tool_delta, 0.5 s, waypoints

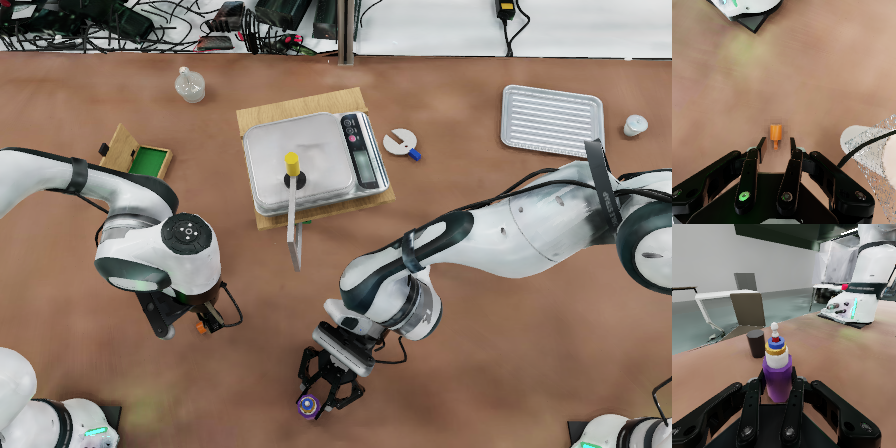R -58 975 65, -55 40 -73, -79 1 61, 41. L -283 967 240, -18 98 -9, -56 -2 83, 41. Camera 1023, -1 91 42, 100 1 0

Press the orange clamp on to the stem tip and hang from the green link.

R500500500500500500459 L504493538503495501499
